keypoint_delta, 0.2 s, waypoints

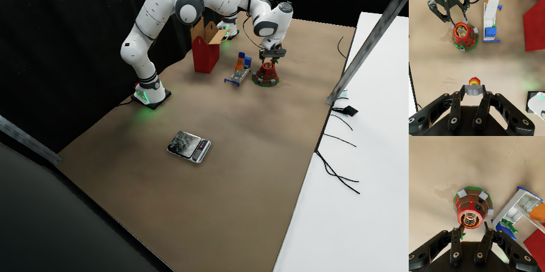R 376 630 1070, 4 94 33, -100 1 9, 57. L 452 473 1322, 0 100 0, -84 0 54, 49. Camera 771, -5 80 60, 100 6 0

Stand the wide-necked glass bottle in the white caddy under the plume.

R520499522497507484487505476 L499500500534500479466500522
